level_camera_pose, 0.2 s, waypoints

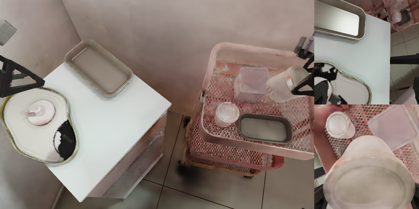R 390 526 298, -36 93 8, 56 14 82, 87. L -273 405 237, 64 74 21, 72 -48 -51, 89. Camera 607, 0 92 40, 100 1 0
R597631324464593508556514582087 L432601309564574521572452449089

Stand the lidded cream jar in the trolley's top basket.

R605636324475597500545512589072 L427608307550586511580459456090
